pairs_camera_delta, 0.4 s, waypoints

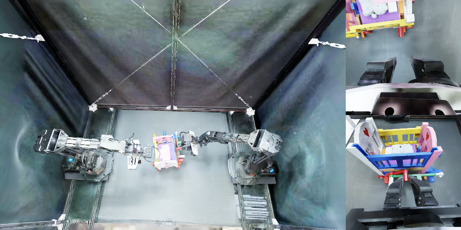R 48 209 1162, -76 40 51, -11 -86 51, 14. L -184 247 1033, 24 47 85, -2 88 -48, 27. Camera 1215, 2 -47 -88

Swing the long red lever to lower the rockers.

R: position x=-2 y=-1 z=-3 rotation rx=+0.0 ry=-0.6 rz=+0.2 grip=-14 | L: position x=+0 y=+0 z=+0 grip=+1
